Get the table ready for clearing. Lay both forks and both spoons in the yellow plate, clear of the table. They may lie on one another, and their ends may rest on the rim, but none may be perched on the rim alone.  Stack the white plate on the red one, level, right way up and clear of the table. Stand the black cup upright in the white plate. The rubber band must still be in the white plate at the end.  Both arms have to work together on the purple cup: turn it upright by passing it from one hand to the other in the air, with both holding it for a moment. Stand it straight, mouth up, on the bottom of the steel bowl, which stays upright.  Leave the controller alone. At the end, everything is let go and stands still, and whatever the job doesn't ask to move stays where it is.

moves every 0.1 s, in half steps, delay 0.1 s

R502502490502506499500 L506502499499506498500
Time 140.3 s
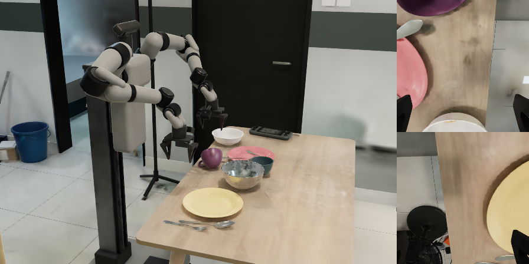C520 R480673648499600499593500463089e411586615 L515672734502600501406501534089e482584803

R506504477503514496500 L513506500501512497500
R513508455507528492491 L530512498500524496489
R514514436511540490491 L541518497501534493489
R512522415512550489486e481490499 L553522493500544491483e507492487
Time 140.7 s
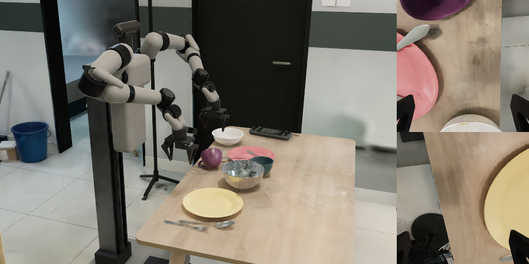C520 R483674641505600504585498448080e409586615 L521673733505600499413505549078e482584803

R510526411515554490491e484490499 L554524488500550491490e512496485
R516520406512556489487 L566520484498552488483
R525514406512556485492 L569518480497554486489
R515524411516556487487 L566522484497554486483
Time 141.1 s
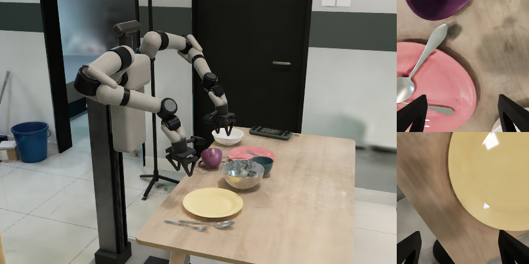C520 R487678624517598511559499419062e406585614 L532678730511599495438510578055e485585800

R512526410516556487491 L557528484497554490490
R517520408513556486486 L557526484497552490485
R517520408514556488492 L556524482497548490491
R519520411516554487487 L545526483498540492488
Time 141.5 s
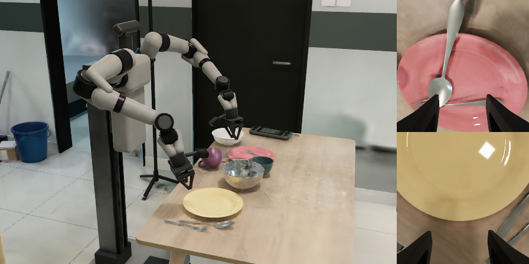C520 R489682605531594512522505403043e406588613 L544682727515598489472515595035e489590797

R522522416515554485492 L536528483496534493494
R520522433514546488490 L524540485498522496495
R518520443511538490495 L519552488499512498500
R524532465507524492495 L508548489498506501500
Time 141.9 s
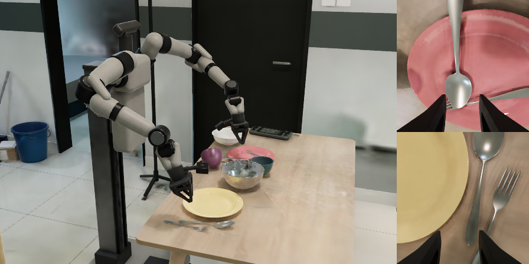C520 R492686590542591508489513401029e408594613 L551689725516598486488516598028e493596792

R530544480504516495500 L503538492
R527546500504506498500 L504518495
R522536509 L503506496
R514516502
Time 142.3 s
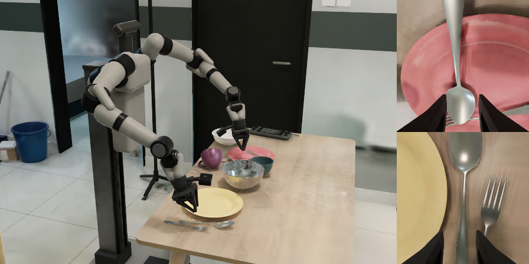C520 R497694588544590507483515403028e412600613 L551693724515598485489517598028e494600790

R507502496
R504496495
R504496495
R505498497
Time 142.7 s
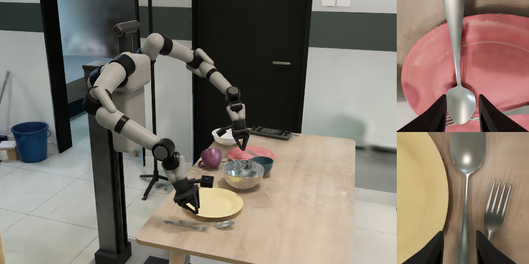C520 R497695588544590507483515403028e413602613 L551693724516598485489517598028e494600790

R503498496
hold
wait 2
R507508496 L503510496
R512518496502498499500 L506520495
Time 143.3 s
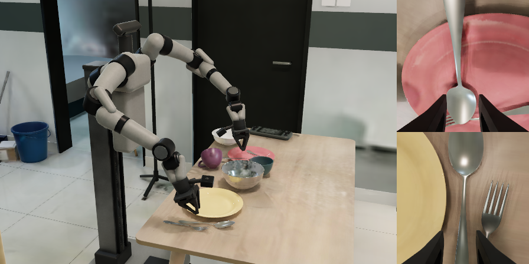C520 R498695587544590505483514403028e414603613 L551694723516598485489517598028e495601789

R518530500503496501500 L504534491
R517540502503494501500 L502540487500502500500
R517536507 L501538488
R514532511 L500532491
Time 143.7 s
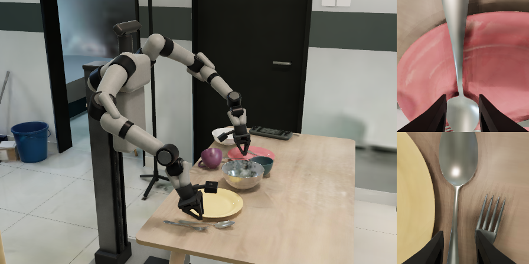C520 R501701586544590507485514402028e417608614 L553701722516597485490517598028e496605787

R515524508 L502524495
R513518507 L503520496
R508514507 L500516496
R507512505 L498512496
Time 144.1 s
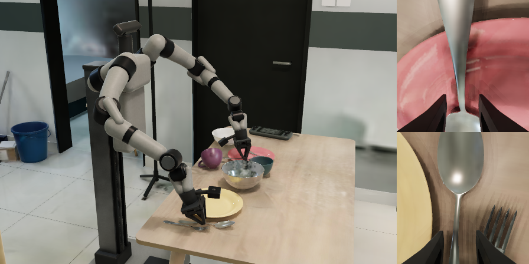C520 R503705586544590507485515402028e420611615 L553705721516597485490517598028e496608785

R504506503502500499473 L497508499501500502472
R502502504502500499473 L500502500500500500472
R501500502502498499487 L501500502500500500486
R497504504 L499500503500500500495
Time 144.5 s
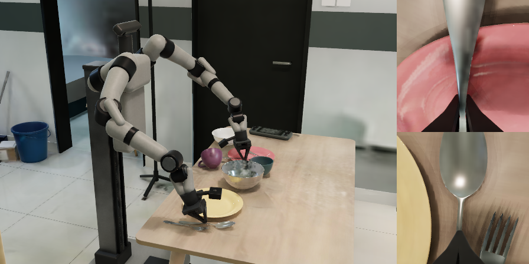C520 R504705586544589507486515402000e420612615 L553706721516597485490517598005e497609784

R497502504 L501500502500500500495
R500502504 L498500501500500500495
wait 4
R499492503 L499492498
R500482500 L500482500
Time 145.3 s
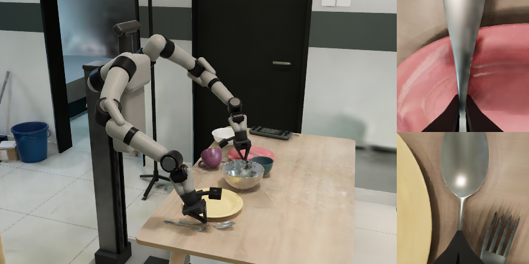C520 R504705586545589508486515402000e420612615 L553706720516597484490518598005e497608784

R497468499 L501468502
R495458496 L504458507
R498448492 L503450505
R499444489 L501448506
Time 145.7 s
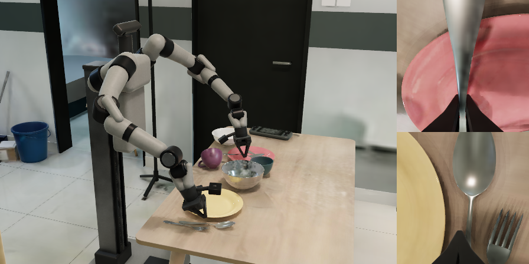C520 R504699587545589509487517402000e419608614 L553698719516597483491519598005e496605786

R496456493 L501458506
R496470493 L502472508
R495486494 L497490508
R494496497 L497498506
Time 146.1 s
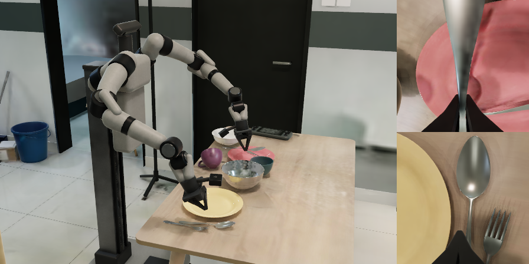C520 R504692587545589509487517402000e417604613 L554692720517597483491519598005e496601788

R495498498 L496500505
R495498496 L496500505
R495498496 L496500505
R495498496 L496500505
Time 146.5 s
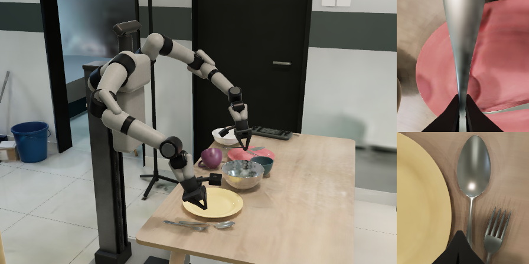C520 R504692587545589509487516402000e417604613 L553692720517597484490518598005e496601788

R498498496
R499498498
hold
hold
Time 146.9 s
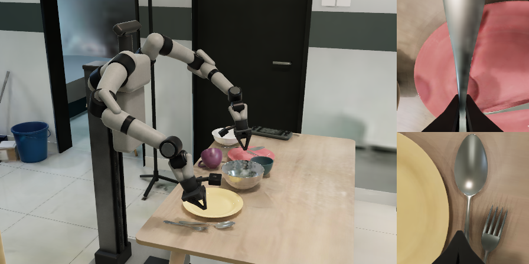C520 R504692586544589508486516402000e417604613 L553692720516597484490518598005e496600788

hold
R500500500500500500527 L496486493
R500500500500500500527 L494472485
R500500500500500500521 L485456454
L476448432498500496495
L459460400494502497495
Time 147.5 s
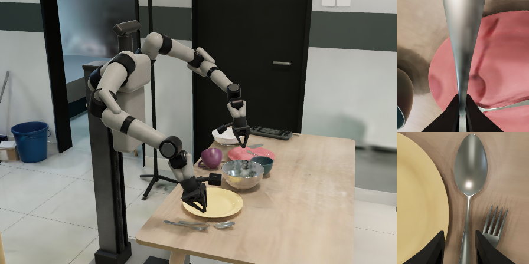C520 R504692586544589508486516402026e417604613 L549685714516598485490517598005e496599786

L451474379493502495495
L441490369494502497495
L438496368495504498495
L444498367492502497495
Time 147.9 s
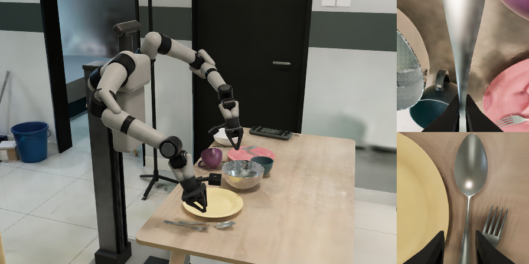C520 R504692586544589508486516402026e417604613 L539681690518597481491521597005e499602779

L442500368494502497495
L438502368494504497495
L440500367494504497495
L445502368494502497495
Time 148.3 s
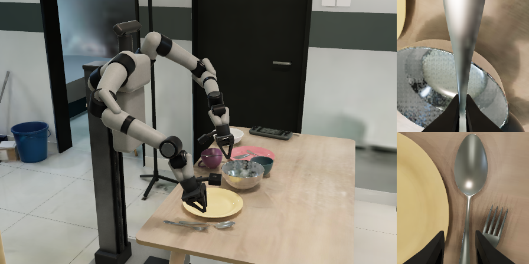C520 R504692586544589508486516402026e417604613 L528681665520595477493524597005e502609763

L441502369494502497495
L439510369492502497495
L440518371492502497495
L453542401494500497495
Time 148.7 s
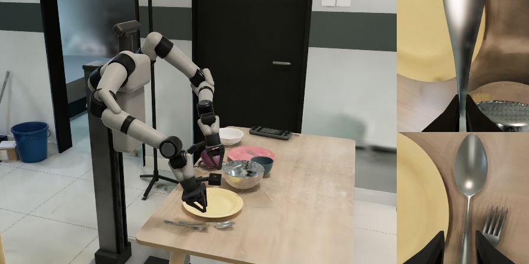C520 R504692586544589508486516402026e417604613 L517684641521594474495528596005e500616745

L463556425
L477564451
L489562470
L493552481
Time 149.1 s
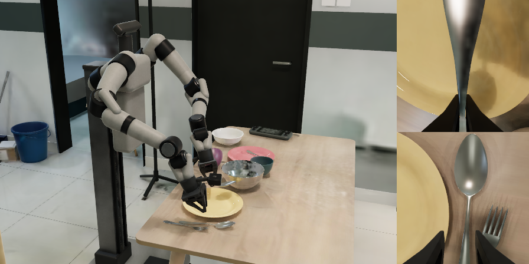C520 R504692586544589508486516402026e417604613 L513696632522594474494528596005e495623732

L493546486
L494530488
L495522491
L497508490496502497517
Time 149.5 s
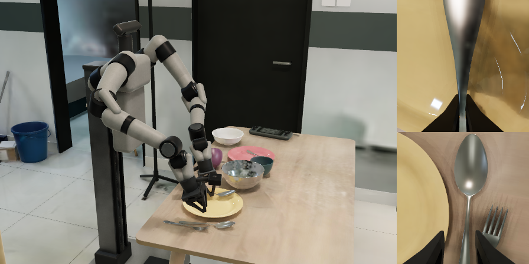C520 R504692586544589508486516402026e417604613 L512704631522594473494528596005e492626730

L500502491496502497517
L500498491497502499515
L499498494
L500498496
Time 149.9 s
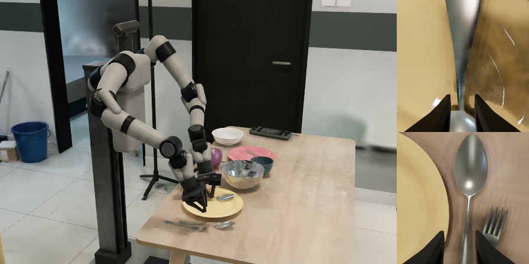C520 R504692586544589508486516402026e417604613 L512704630522594473495529596021e492626729

L502498495
L502498495
hold
hold
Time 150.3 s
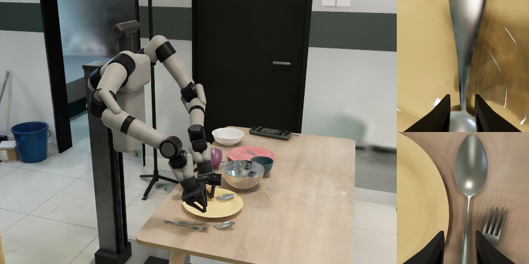C520 R504692586544589508486516402026e417604613 L511704630522594472496529595021e492626729

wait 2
R489508497 L500488504
R478518493500502500500 L495476507
R482534491 L493452508
R487552498 L499442516
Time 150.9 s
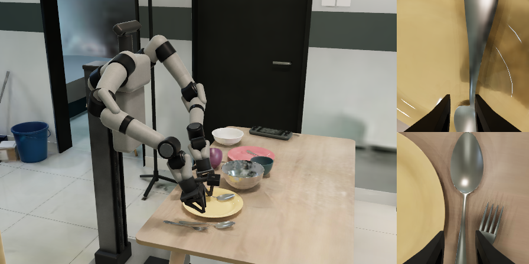C520 R502694585545589507485515402026e417605613 L510699629522593470496531595021e493625732

R503552505 L515434537503486501500
R513544507 L528430558502472504500
R518532509 L550448591504456507500
R518524504 L564462611505444509500
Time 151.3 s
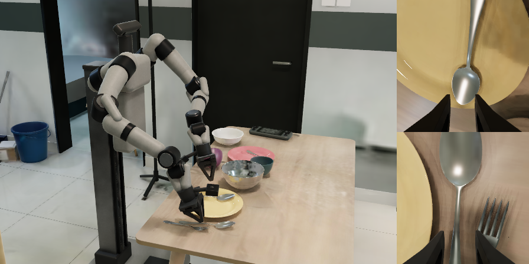C520 R502703586543590507485515402026e419609614 L514685638524593473480532593021e498621740

R513520504 L570480621504438512500
R509518504 L564488618499440512500
R506510503502502499474 L558496616497442511500
R504504500502502499474 L556504617498442513500
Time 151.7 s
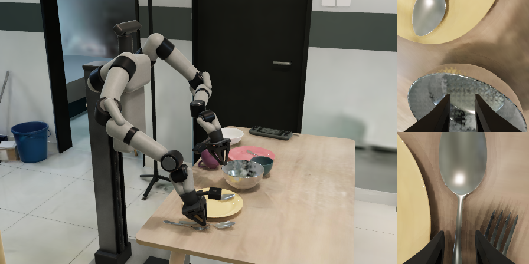C520 R504705586544590507485515402014e421612615 L528680659528594482442532575021e500619754

R501502497500500500487 L555510618498440513500
L555508615498440513500
L552508613496442513500
L552508613495442512500
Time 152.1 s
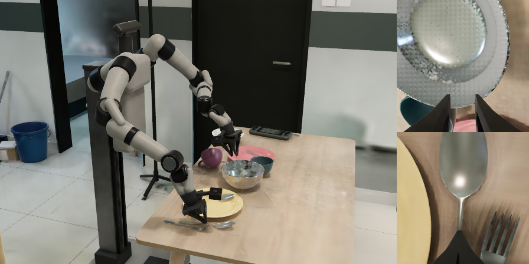C520 R504705586544590507485515402000e421612615 L540680681527596490414529543021e500620765

R502492499 L550508614497440511500
R500484500 L550508614495440512500
R500468500 L553508610494442510505
R500456500 L551510611494442510505
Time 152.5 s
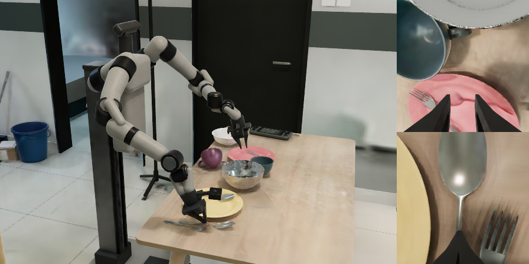C520 R504704587543590508485516402000e420611615 L553680703525597497403525502023e498622772

R503446496 L547518608494442510500
R501444493 L551520611494442510500
R497458495 L544526599495448507500
R496470497 L537530584494454505500
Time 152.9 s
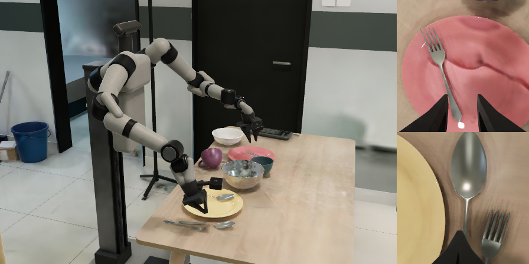C520 R505693586544589508485516402000e418606614 L565682724521598501410520462025e496626776

R496488500 L523548553496470505500
R496496502 L514560527496484505500
L500554500
L500540496
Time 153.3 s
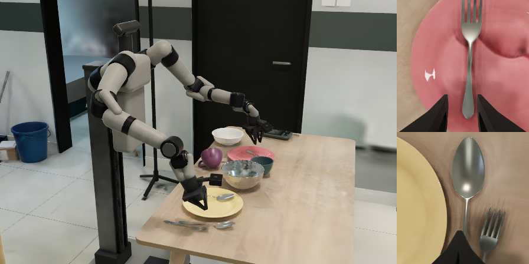C520 R505692586544589508485516402000e418604613 L568692733518598502416517448025e494631775

L503516496
L503502496
L503496496
L503496496
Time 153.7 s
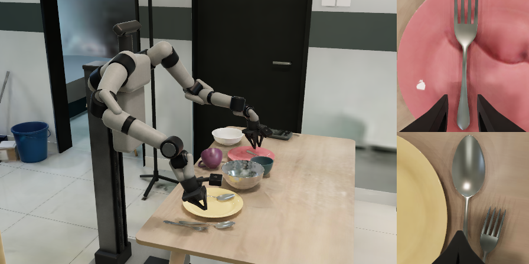C520 R504692586544590507485516402000e418604613 L568694733518598501416516448025e493634773

L504496498
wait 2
R500500500500500500527 L503508496
R500500500499500498527 L506518495
R500500500500500500521 L505532493500502500500
L503542494
L502544495
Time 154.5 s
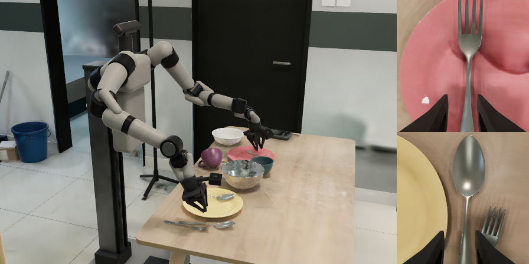C520 R504692586544590507485515402026e417604613 L571698732520598501416517449025e493635771

L501536497
L502526499
L500522500
L500520500
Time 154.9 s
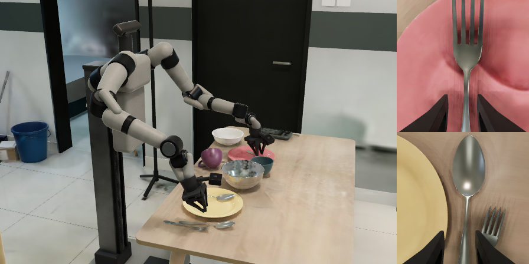C520 R504692586544590507485515402026e417604613 L572704731519598501416517449025e492638768

L500518500
L498510501500500500475
L498504501500500500475
L496504502500500500487
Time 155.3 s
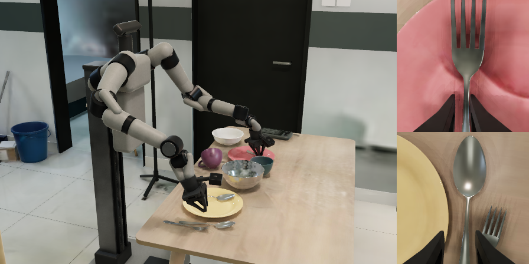C520 R504692586544590507485515402026e417604613 L572706731519598501416517449005e492639767

hold
hold
hold
hold
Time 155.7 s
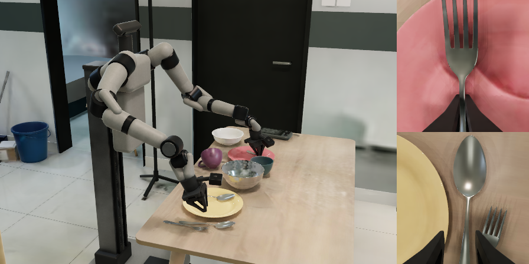C520 R504692586544590507485515402026e417604613 L572706731520598501415517449005e492639768

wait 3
L500492500
L500482500
L500466500
L500456500
L504446500
L503444501
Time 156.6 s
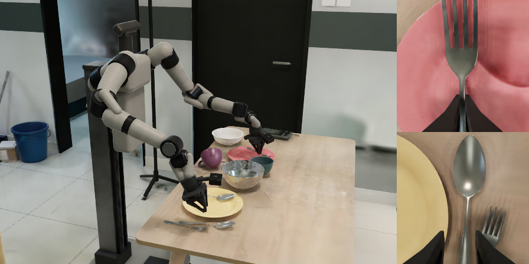C520 R504692586544590507485515402026e417604613 L572699731520598501415518450005e493636770

L502456499
L500468500
L497486499
L497494499
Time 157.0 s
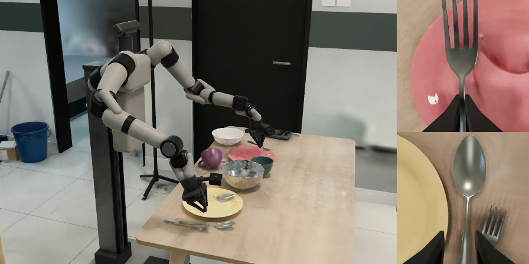C520 R504692586544590507485515402026e417604613 L572692731521598501416518450005e495633772

hold
hold
hold
hold
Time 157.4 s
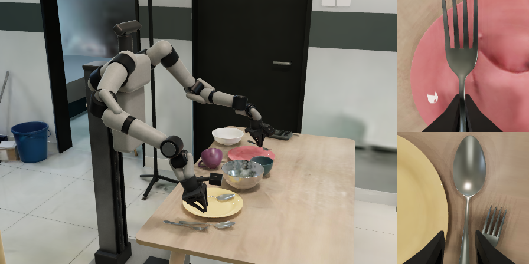C520 R504692586544590507485515402026e417604613 L572692731520598501415518450005e495632772

hold
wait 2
R489510497 L495490491502504499496
R478518493 L491478482502510499496
R479534495 L477464451500526496496
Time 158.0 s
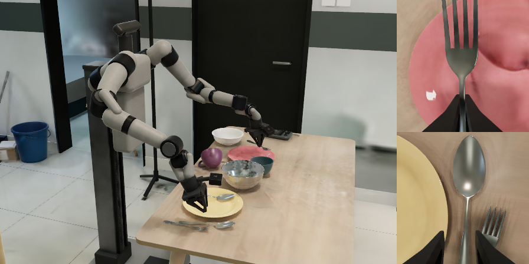C520 R504692585545589507485515402026e417605613 L570691729519598501414517452005e495631773

R481550499 L468456431500538491496
R498552505 L453468405498550488496
R514544513 L446480395497556486496
R518532513 L445490391496558484496
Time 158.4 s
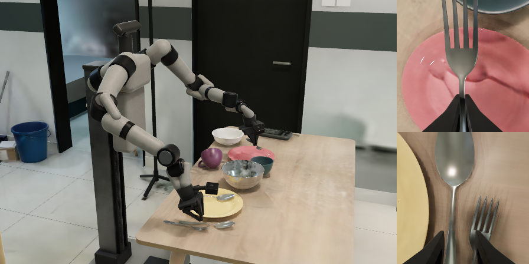C520 R501702585543590506484514402026e418608614 L560684711524597492404523482005e495628775

R518524509 L448496392496558484496
R513516502 L449496393495558482496
R509514504 L446494388495558482496
R506508503501500497474 L446490384493558483496
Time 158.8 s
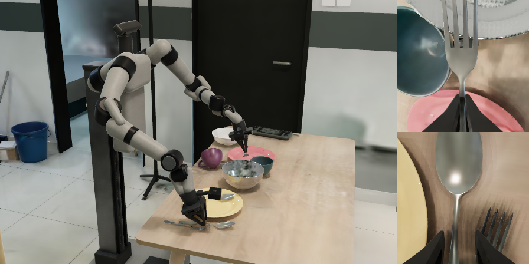C520 R504705585543590507485515402026e421612615 L548686691527594480407531521005e494629774

R504502503501500497474 L446488379493558483496
R503500501501500497487 L449488380493558481496
L447490381493558481496
L444490380493558483496
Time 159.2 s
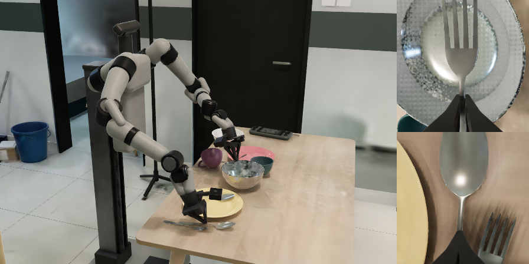C520 R504705585544590507485515402000e421613615 L536686668525591466427541554005e495629767

L446488379493560483496
R499492503 L444488378492560484496
R499484503 L444488378492558484496
R497470499 L440496380492558484496
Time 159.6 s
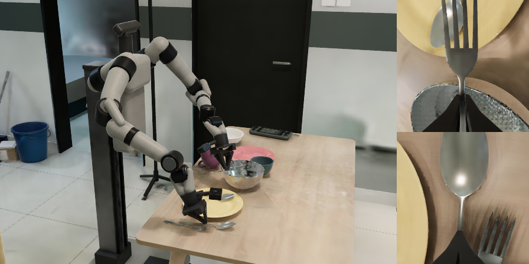C520 R504704586545589507485515402000e420612615 L525686646516588455459548578005e497629756

R499458498 L439502378490558485496
R502446495 L448520401490548489496
R501442493 L458534418492538493496
R497456495 L469546444493524495496
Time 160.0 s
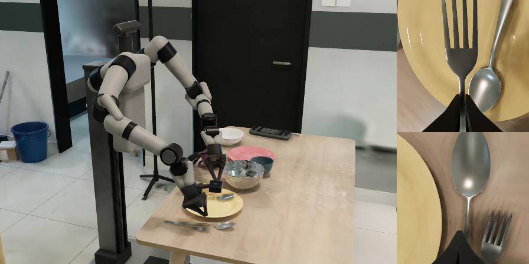C520 R505696586545589508485516402000e418608614 L516691628506585447490553584005e495628742

R498470496 L476548458495516498496
R497488499 L483544475496510500496
R497496499 L490538485496504500496
L494524489
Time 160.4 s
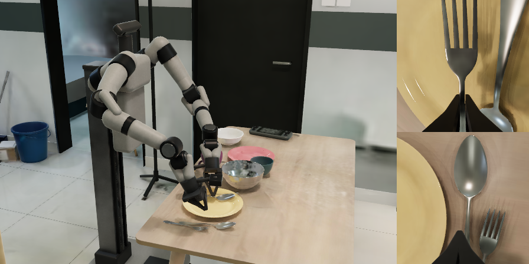C520 R505692586545589508485516402000e417605613 L513701624503584446496554584005e493630734

L494516489
L494504489496502500518
L495498491497502499518
L496496493497502499515
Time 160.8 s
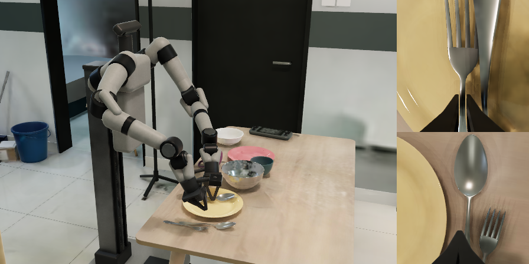C520 R504692586545589507485516402000e417605613 L513704623503584445496555584019e491631732

L496496493
L497498495
L497496495
L497496495
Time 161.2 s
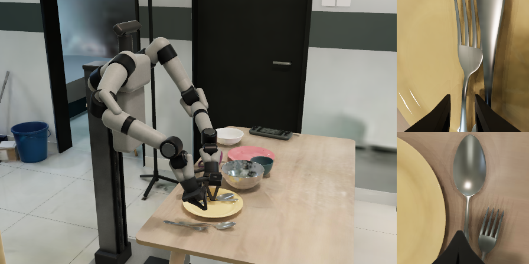C520 R504692585545589507485515402000e417604613 L512704623503584445497555584021e491631732

L500498496
hold
hold
hold
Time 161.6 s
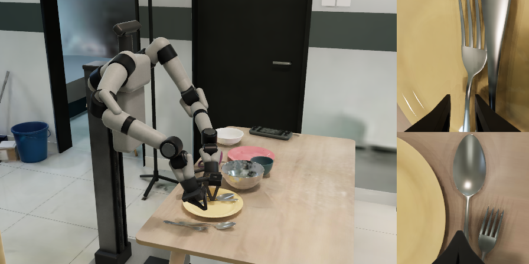C520 R504692585545589507485515402000e417604613 L512703622503583445497555583021e492631733

hold
R501500502500500500527 L499488507
R500500500500500500527 L500478513
R500498500500500500521 L500460518
L505454522
L507444539
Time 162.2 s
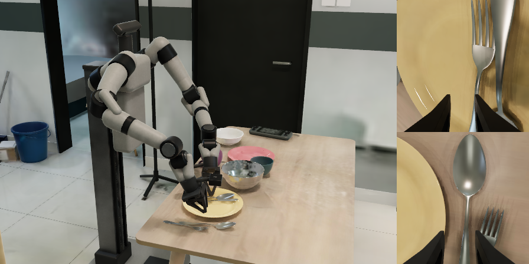C520 R504692585544589507485515402026e417604613 L511695624502582443498557582021e494630738

L507440557504496500500
L515458598507492501500
L518474626509488500500
L519484641510488502500
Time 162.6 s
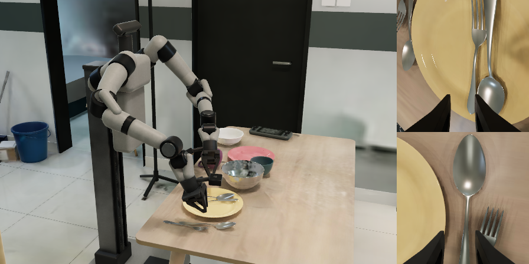C520 R504692585544589507485515402026e417604613 L512684638504582443495557582021e498624754

L519482641510488502500
L520476638509488500500
L516478638507488501500
L515482637507488501505
